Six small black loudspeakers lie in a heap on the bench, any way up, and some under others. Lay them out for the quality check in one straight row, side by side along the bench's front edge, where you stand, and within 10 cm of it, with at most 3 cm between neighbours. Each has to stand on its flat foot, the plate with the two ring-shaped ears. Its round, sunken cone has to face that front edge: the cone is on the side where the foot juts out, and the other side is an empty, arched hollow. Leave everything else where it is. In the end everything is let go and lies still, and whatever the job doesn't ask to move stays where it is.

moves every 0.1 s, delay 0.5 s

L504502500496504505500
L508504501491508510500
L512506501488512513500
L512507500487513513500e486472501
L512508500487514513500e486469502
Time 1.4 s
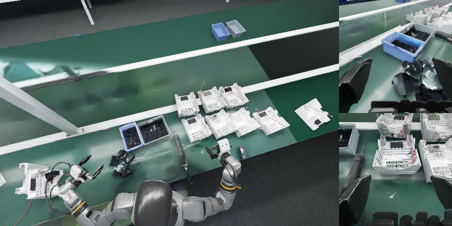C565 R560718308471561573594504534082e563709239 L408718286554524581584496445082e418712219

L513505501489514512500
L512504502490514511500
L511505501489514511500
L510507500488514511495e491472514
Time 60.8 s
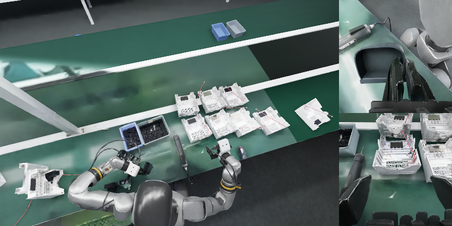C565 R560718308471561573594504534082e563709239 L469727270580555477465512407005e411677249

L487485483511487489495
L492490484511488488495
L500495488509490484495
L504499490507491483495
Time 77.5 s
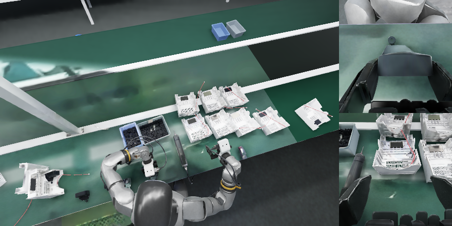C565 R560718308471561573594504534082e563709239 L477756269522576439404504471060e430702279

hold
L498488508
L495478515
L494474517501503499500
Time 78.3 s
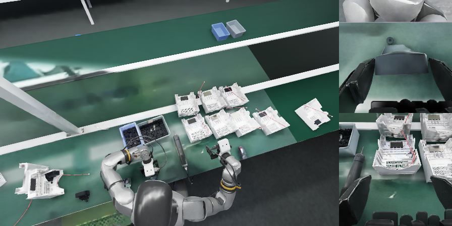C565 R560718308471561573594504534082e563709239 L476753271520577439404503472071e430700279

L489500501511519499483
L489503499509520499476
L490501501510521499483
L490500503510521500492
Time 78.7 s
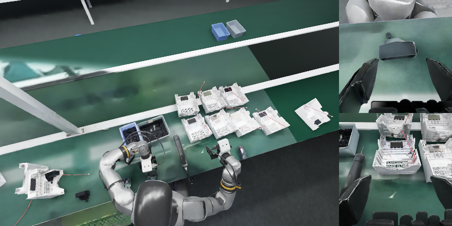C565 R560718308471561573594504534082e563709239 L474748275517579441402506480061e430696280

L490500503511522500500e505488504
L491500504510522500500e506487505
L489501501508522501500
L489502500507522502500
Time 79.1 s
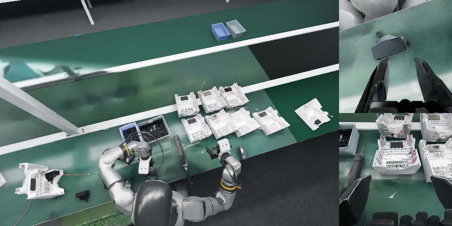C565 R560718308471561573594504534082e563709239 L471747276507586449401510504029e431692281

L490501502507522502500
L490500503507523503500
L490500504507523503500e508490504
L490500504507523504500e509489505
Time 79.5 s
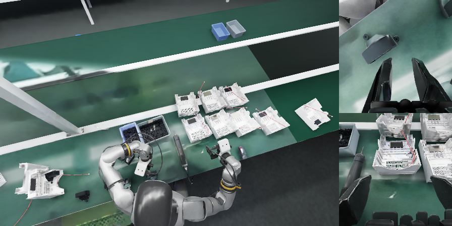C565 R560718308471561573594504534082e563709239 L467747277494592461406508534025e432688283

L489501502505522505500
L489502501504522505500
L489500502504522505500
L489500504504523506500
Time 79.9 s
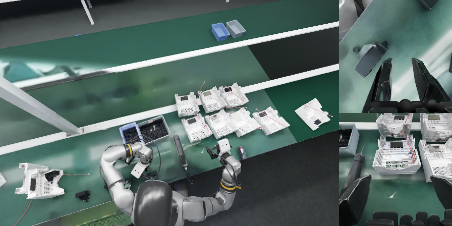C565 R560718308471561573594504534082e563709239 L465747277483594472419502558025e434687284

L489500504504522507500e513491505
L489500504503522508500e515489505
L488500503502522508500
L487501501501521509500
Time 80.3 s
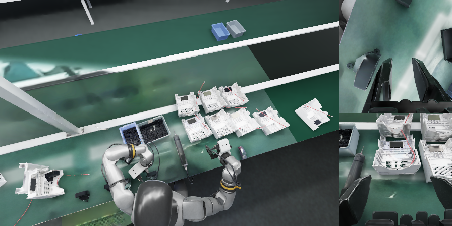C565 R560718308471561573594504534082e563709239 L462747277472594483437495578025e438685285

L488500502502521509500
L488500504502521510500
L488500504501521511500e521493504
L488499504500521511500e523492503
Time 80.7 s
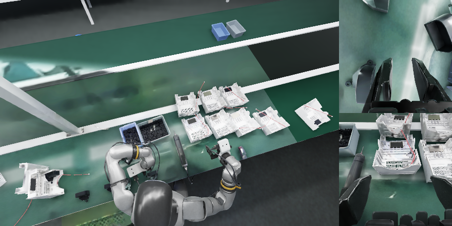C565 R560718308471561573594504534082e563709239 L459746278463593495459489590025e442683287

L487499504500520512500
L487500502499519513500
L488500503499519513500
L487499504499519513500
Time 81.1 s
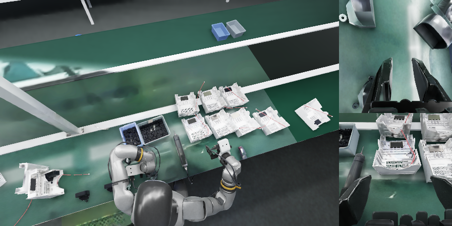C565 R560718308471561573594504534082e563709239 L456746278453588507488485598025e448682288

L487499504499519514500e526500498
L487499504498519515500e530501497
L487499504498518515500
L486499503498516516500
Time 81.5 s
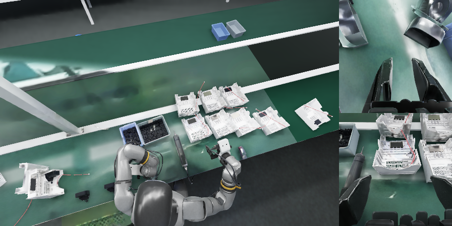C565 R560718308471561573594504534082e563709239 L453746279445582518512486598025e455681289

L486498503498516516500
L489498502499510511500
L492498501499503506500
L494499501500500503500
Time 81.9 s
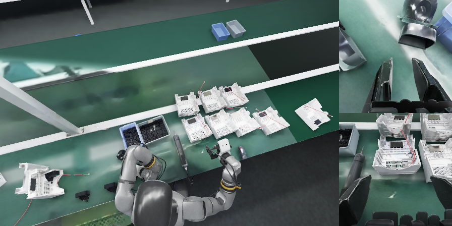C565 R560718308471561573594504534082e563709239 L450746279439573531537492593025e465682288

L495500500
L496500500
L496500500
L497500500
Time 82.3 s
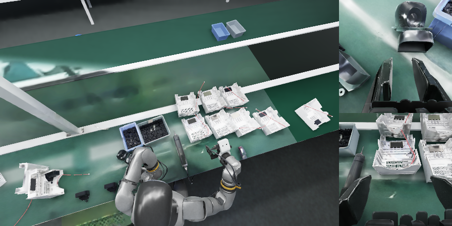C565 R560718308471561573594504534082e563709239 L447746280436565540553499585025e471685286

hold
hold
hold
hold
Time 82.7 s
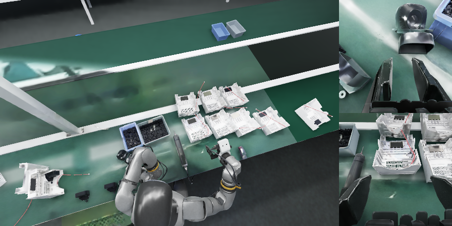C565 R560718308471561573594504534082e563709239 L447746280435564540552500585025e471685286

L494507504
L488514508500501501500
L485517512
L486515514501503500500
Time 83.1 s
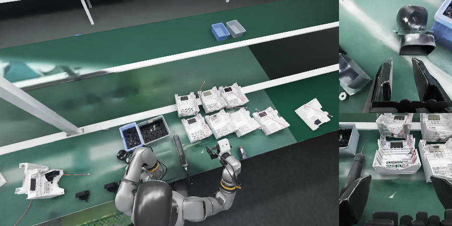C565 R560718308471561573594504534082e563709239 L446746280434564540552501585025e471686286

L488512513
L489511512e490507501
L494506508e497503500
L498503506
hold
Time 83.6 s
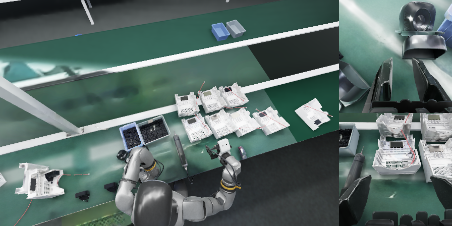C565 R560718308471561573594504534082e563709239 L442750282434564539552502586025e467690287

hold
L500500501501500500474
L500500501501500500474
L500500501500500500489
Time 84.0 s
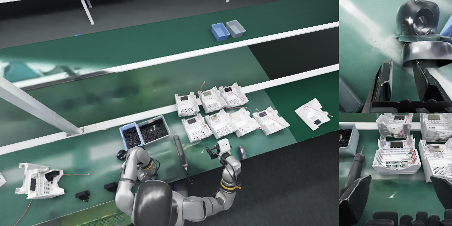C565 R560718308471561573594504534082e563709239 L439754285434564540553501585025e463693288

L500500501500500500494
L500499501500500500494
L500499501500501501494
L504493498
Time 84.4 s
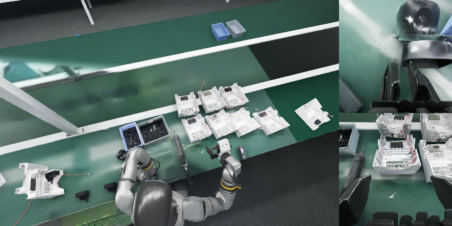C565 R560718308471561573594504534082e563709239 L439754285435564541553501585006e463693288

L508486497
L513477492
L516473488
L520468484
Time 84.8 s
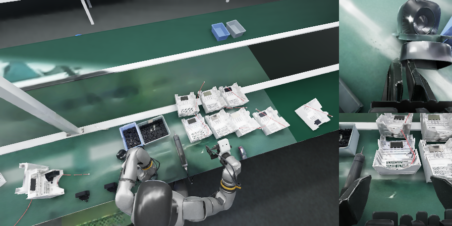C565 R560718308471561573594504534082e563709239 L439754285434564540553501585006e464692288

L521465482
L514477485498498499494
L505491489497497499494
L501500493498498500494
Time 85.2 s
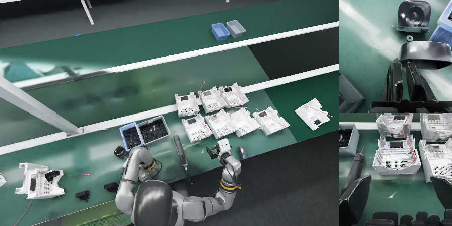C565 R560718308471561573594504534082e563709239 L443747284435562543555500584006e468686287

L501500497
L501500497
L500500498
hold
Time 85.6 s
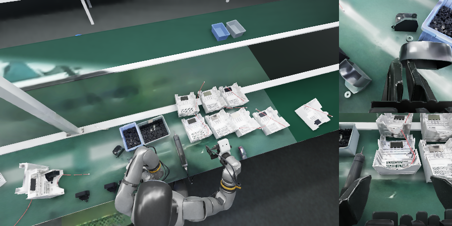C565 R560718308471561573594504534082e563709239 L448738281435563542554500584006e474677284

hold
hold
hold
hold
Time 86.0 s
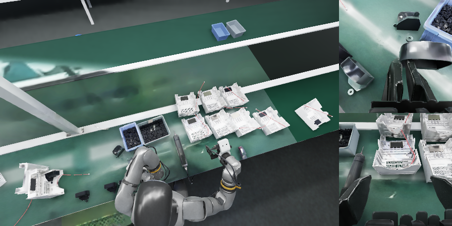C565 R560718308471561573594504534082e563709239 L448738280434563542554501584006e474677284

L501501498500494494494
L503502497501488489494
L504502497502484487494
L507502499502485486494
L507502499502484486494
L507502499502484486494
L507502499502483487494
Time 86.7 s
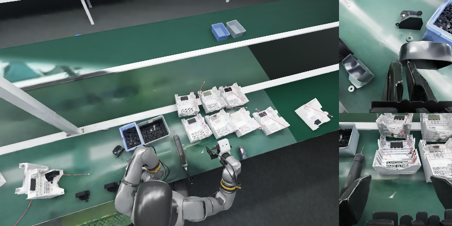C565 R560718308471561573594504534082e563709239 L448738279434567535546498589006e471676285

L508502499502483488494
L508503500502482489494
L508503499501481489494
L507502498500480489494
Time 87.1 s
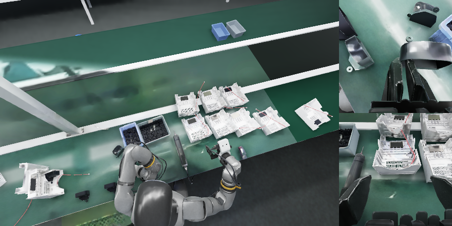C565 R560718308471561573594504534082e563709239 L449739277440577522524491597006e461673287

L507502497500480490494
L508502497499480491494
L508503497498479491494
L508503498498479492494
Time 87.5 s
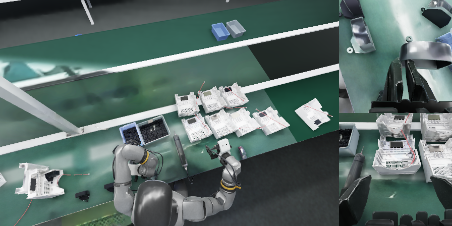C565 R560718308471561573594504534082e563709239 L451740277447584509499488599006e453671287

L507502498498479493494
L508501498498479493494
L507502497497478494494
L507502497496478495494
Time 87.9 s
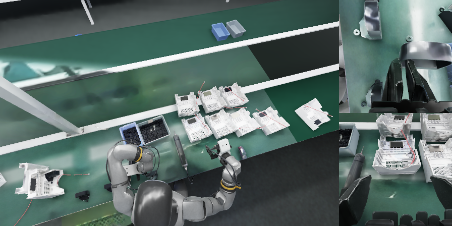C565 R560718308471561573594504534082e563709239 L453740275454589497476491597006e446671286

L506502497496478496494e486508496
L506502498495477496494e487508496
L507501499495478496494
L508500500495479497494
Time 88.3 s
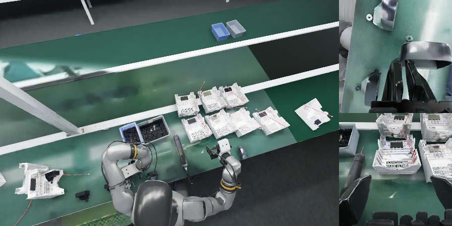C565 R560718308471561573594504534082e563709239 L455741274465592483451497587006e441671284

L507501497494478498494
L507501497493477499494
L506501497493477499494
L506501498492478500494
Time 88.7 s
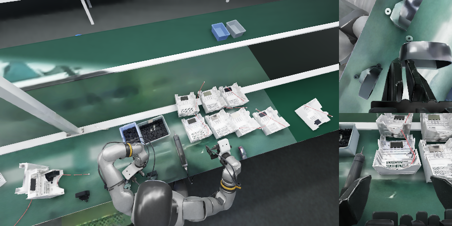C565 R560718308471561573594504534082e563709239 L456742273476592469428505570006e436673283

L506501498491478500494
L507501498491479500494e495509499
L506501498490479501494e494509499
L506500499490479502494
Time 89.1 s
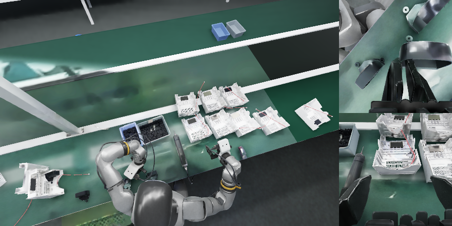C565 R560718308471561573594504534082e563709239 L458742272488589455411511545006e434674282

L507500500490479502494
L506500498489480503494
L506501498488481503494
L506501499488481504494e495513499
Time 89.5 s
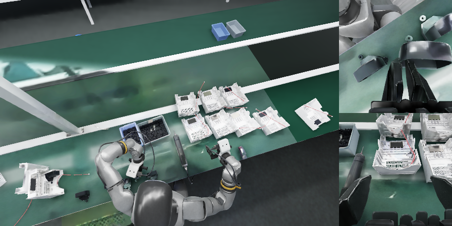C565 R560718308471561573594504534082e563709239 L459743270499583445403514522006e433676282

L505501499487482504494e493514497
L507503501489484503494
L507507503492487502494
L505513502495492501494
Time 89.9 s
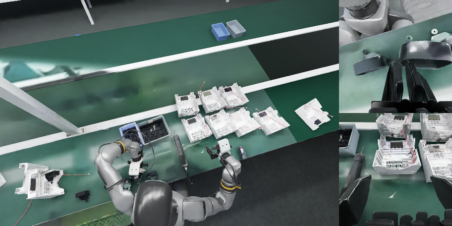C565 R560718308471561573594504534082e563709239 L461743269513574434401511492006e432680282

L501515502498496501494
L501514503e499515499
L501511504e498513498
L501508504
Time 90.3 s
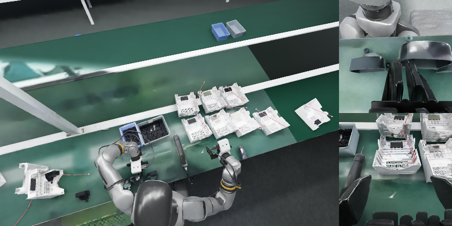C565 R560718308471561573594504534082e563709239 L463745268524564427404503471006e431685282

L500507504
L500507503
L500508502501500500494
L501508503
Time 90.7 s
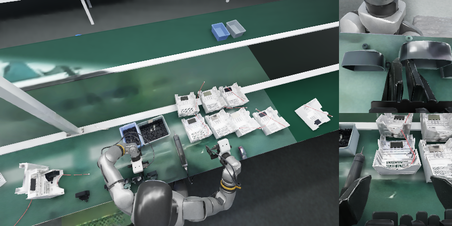C565 R560718308471561573594504534082e563709239 L463750267526562426406501467006e432689282

L501506502
L500503503
L500501502
L500501502
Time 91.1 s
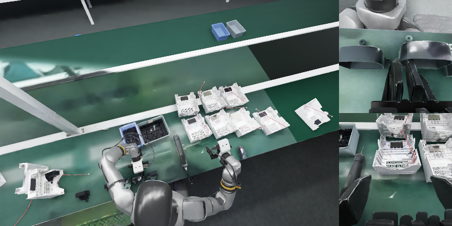C565 R560718308471561573594504534082e563709239 L463753268526562426406500467006e432693282

L500501502
L500501502
L501501502
L501501502
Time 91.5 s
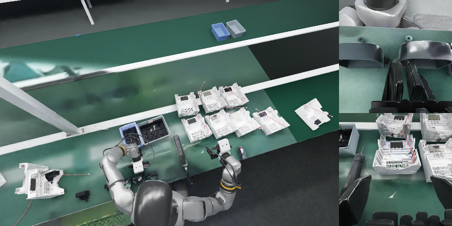C565 R560718308471561573594504534082e563709239 L463754268526562426405501468006e432694282

L501500502
L501500502
L500501502
hold
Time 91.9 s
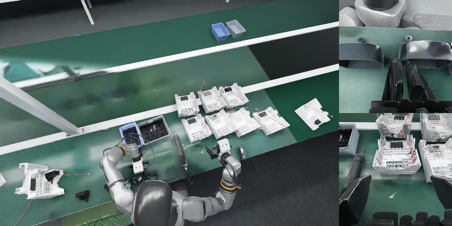C565 R560718308471561573594504534082e563709239 L463754268526562426405501468006e432694282

hold
L500500501500500500518
L500500501500500500518
L500499499500501500513
L500498497
L500499498
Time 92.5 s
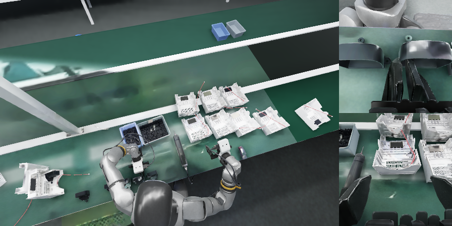C565 R560718308471561573594504534082e563709239 L463754268526562426405501468006e432694282

hold
hold
L496489509
L493479518
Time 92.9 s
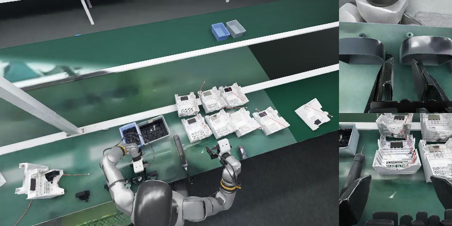C565 R560718308471561573594504534082e563709239 L463755268526563427406501467023e432694282

L491476521502499498500
L490479520503499497500
L487487516509501495500
L486492513514503493500
L484496511518505492500
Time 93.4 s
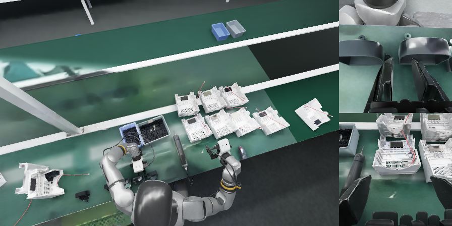C565 R560718308471561573594504534082e563709239 L463752270525564427405501469023e432693282

L484498510519507491500
L484498510520508491505
L483499510520509492505
L483499510521509493500
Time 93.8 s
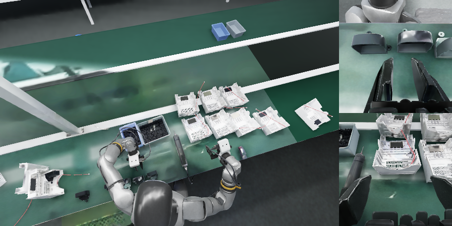C565 R560718308471561573594504534082e563709239 L458746277528569433405509469023e429689281

L484499511521509494500
L485497512522509494500
L485496513523510495500
L484496514523510496500
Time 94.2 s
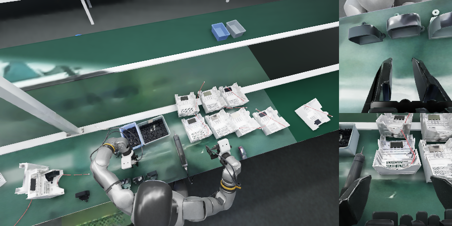C565 R560718308471561573594504534082e563709239 L451745281532580449405525480027e423687276

L484495516524510496500
L484493518524509497500
L481493518525509499500
L480494517524510501500
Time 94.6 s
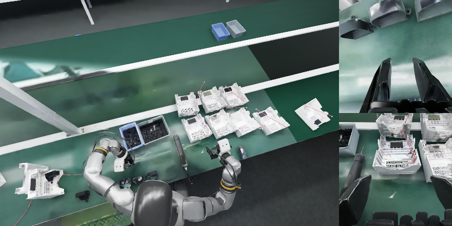C565 R560718308471561573594504534082e563709239 L445745283534587465406535497028e417688269

L479494517525510502500
L479492520526510503500e491478474
L480491520526510503500e494467474
L484494517524511502500
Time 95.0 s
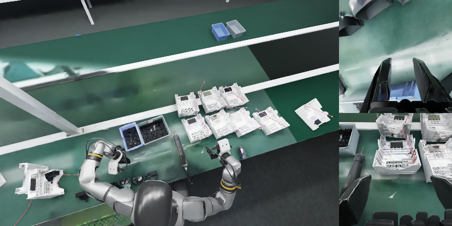C565 R560718308471561573594504534082e563709239 L441744287537592484409539516028e413690261

L486499512522511502500
L492497512516508501500
L495496512515507501500
L493497510513506501500
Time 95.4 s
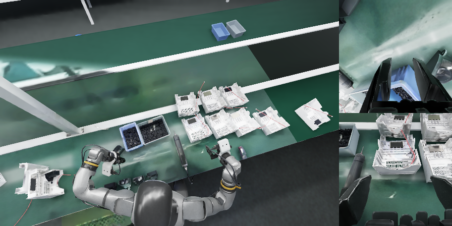C565 R560718308471561573594504534082e563709239 L433742291533594506411529536028e410685253

L489498506512506503500
L494499505509504501500
L494500503507503502500
L492500502507503503500
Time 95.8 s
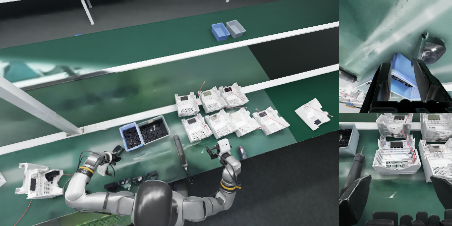C565 R560718308471561573594504534082e563709239 L429742294533592520414520548028e410676248

L489500503508503504500
L489500503508504504500
L491501502506503504500
L491501500504501503500
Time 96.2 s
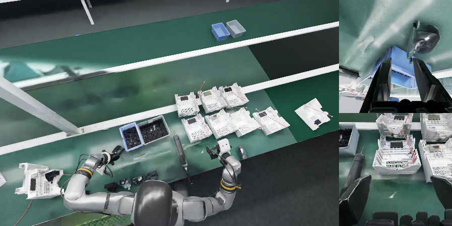C565 R560718308471561573594504534082e563709239 L427741297534589531417512555028e411671247

L493501499
L495501498
L495501498
L495501498
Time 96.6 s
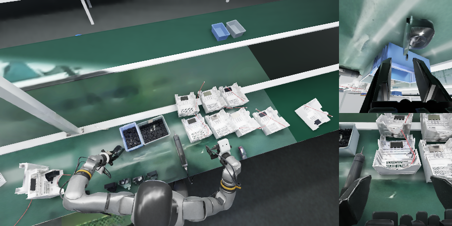C565 R560718308471561573594504534082e563709239 L425740298533586538420504559028e412670246

L495501498
L496501499
L497501499
hold
